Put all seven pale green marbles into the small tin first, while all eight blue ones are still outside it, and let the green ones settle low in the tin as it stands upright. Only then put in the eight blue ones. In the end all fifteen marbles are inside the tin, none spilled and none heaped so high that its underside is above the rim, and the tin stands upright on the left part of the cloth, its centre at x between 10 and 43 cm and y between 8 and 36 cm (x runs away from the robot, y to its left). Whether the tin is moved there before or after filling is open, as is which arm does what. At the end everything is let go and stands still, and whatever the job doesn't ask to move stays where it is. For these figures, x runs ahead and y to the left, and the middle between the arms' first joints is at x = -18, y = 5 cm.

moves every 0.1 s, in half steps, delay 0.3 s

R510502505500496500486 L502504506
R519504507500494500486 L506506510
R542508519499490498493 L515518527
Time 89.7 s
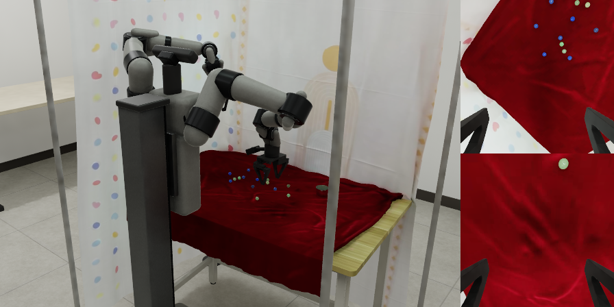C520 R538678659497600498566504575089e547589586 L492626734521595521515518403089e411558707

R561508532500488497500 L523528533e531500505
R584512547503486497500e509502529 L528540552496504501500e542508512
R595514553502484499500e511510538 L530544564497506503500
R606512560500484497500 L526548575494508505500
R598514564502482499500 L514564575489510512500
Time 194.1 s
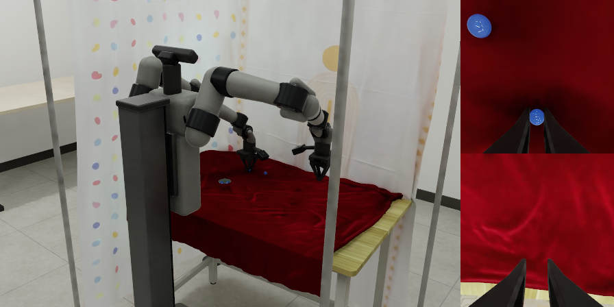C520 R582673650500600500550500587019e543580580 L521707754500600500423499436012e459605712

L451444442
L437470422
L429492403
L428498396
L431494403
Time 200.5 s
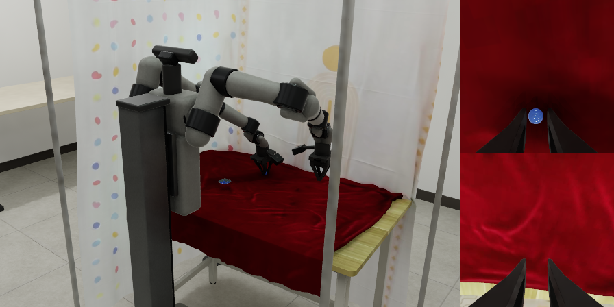C520 R582673650500600500550500587019e543580580 L540706746515598512424519437015e467607707

hold
L499484498
L495468497
L473440481
L445422484
L411442473503496503500
L393468460501496504500
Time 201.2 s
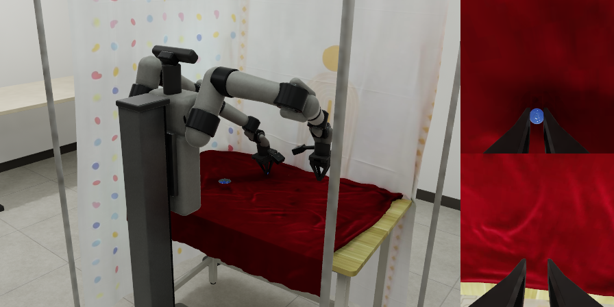C520 R582673650500600500550500587019e543580580 L540703741515598509423517438012e464604708

L379490447498496507500
L380498439496496508500
L384496441496496511500
L390490441496496508500
L405494450496496508500
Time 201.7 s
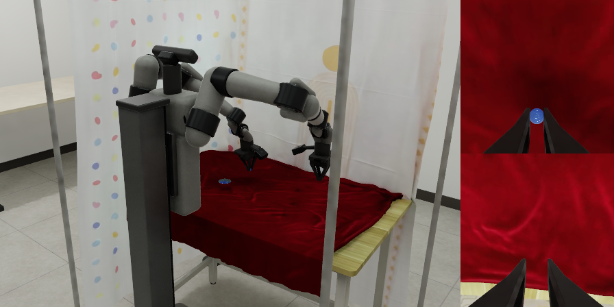C520 R582673650500600500550500587019e543580580 L515695724509599505422511438012e447588716

L414500457495496510500
L446506480498498507500
L465510493500498506500
L486508499
L491504505
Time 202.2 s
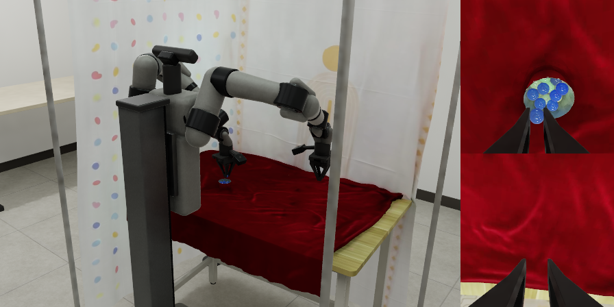C520 R582673650500600500550500587019e543580580 L495695710502600500422501437012e438582717

L494502505
L494500505
L494500505
L495502504
L495502504
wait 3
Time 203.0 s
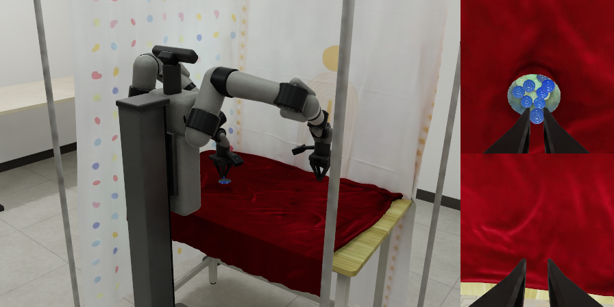C520 R582673650500600500550500587019e543580580 L493696710500600500422500437012e437582717

hold
L500504503
L498510504
L498510501500500500509
L499508498499500498509
L503492497499502498506
L502482499
L500456500
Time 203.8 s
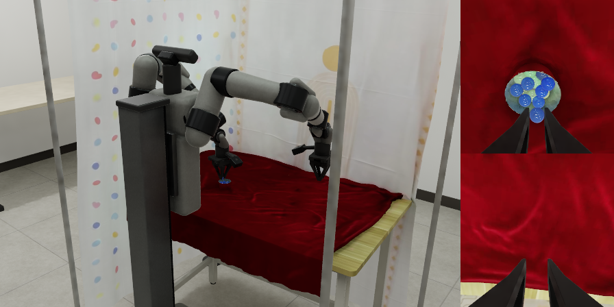C520 R582673650500600500550500587019e543580580 L492697710500600500423500436016e436582717

L500434500
L495418512500500500540
L487414522500500500540
L484422524500500500538
L484434524500500500518
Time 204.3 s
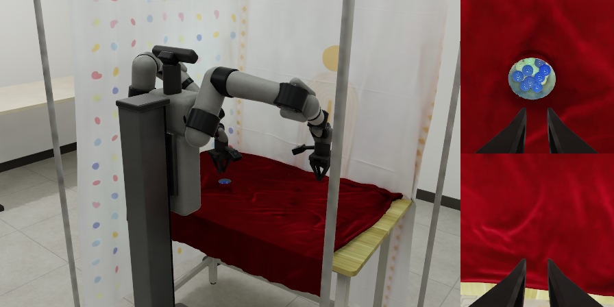C520 R582673650500600500550500587019e543580580 L491689711500600500423500436025e433576715

L487458516498500501508
L489474509
L496488501
L497496497
L499500496
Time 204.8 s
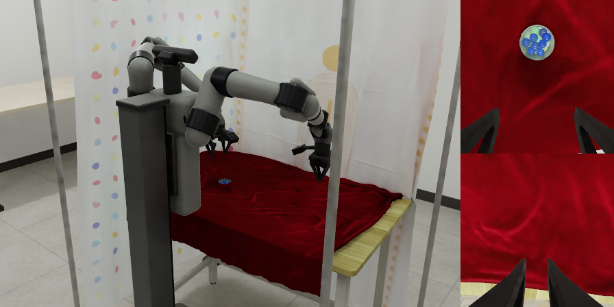C520 R582673650500600500550500587019e543580580 L487674716500600500424500435069e425564710

hold
hold
hold
hold
hold
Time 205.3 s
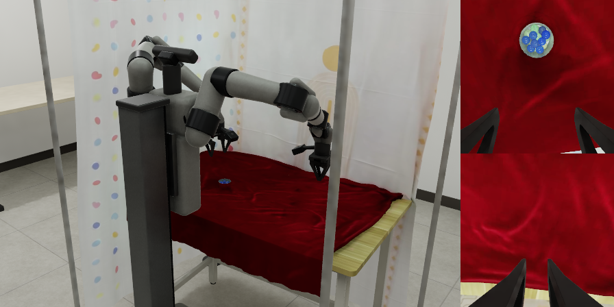C520 R582673650500600500550500587019e543580580 L487673717500600500424500435069e424564710

hold
hold
hold
hold
hold
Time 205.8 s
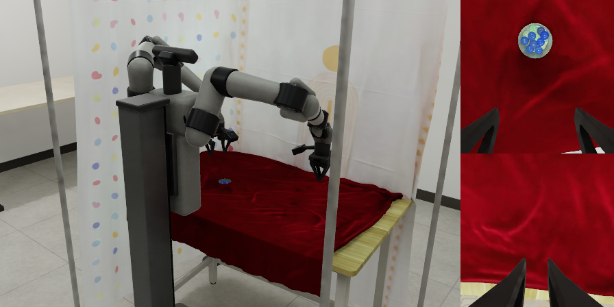C520 R582673650500600500550500587019e543580580 L487673716500600500423500436069e424564710

hold
hold
hold
hold
hold
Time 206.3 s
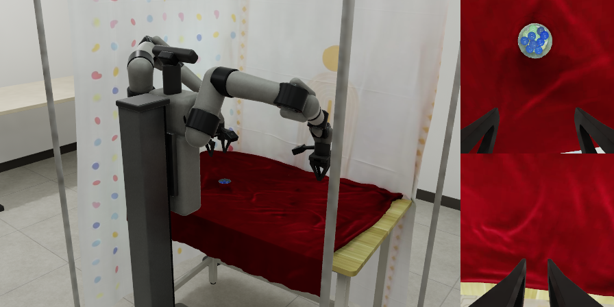C520 R582673650500600500550500587019e543580580 L487673716499600500423500436069e424564710

hold
hold
hold
hold
hold
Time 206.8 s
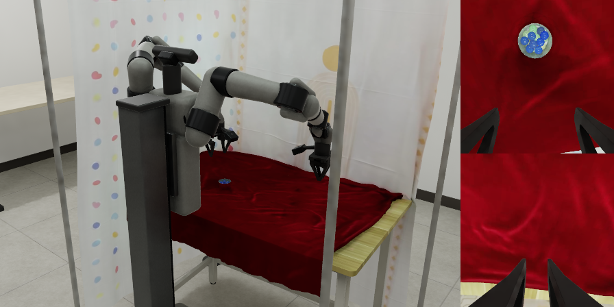C520 R582673650500600500550500587019e543580580 L487673716499600500423500436069e424563710

done
